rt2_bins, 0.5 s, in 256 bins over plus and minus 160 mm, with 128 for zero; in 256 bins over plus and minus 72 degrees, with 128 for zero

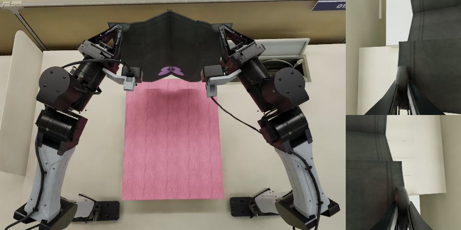R 367 -113 606, 85 51 15, -16 -2 99, 11. L 379 118 602, 84 -53 13, 15 0 -99, 12. Camera 9 8 1126, 31 -1 -95, -3 -100 0

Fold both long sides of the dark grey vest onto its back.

0 129 128 127 128 129 129 255 130 127 126 128 128 128 255
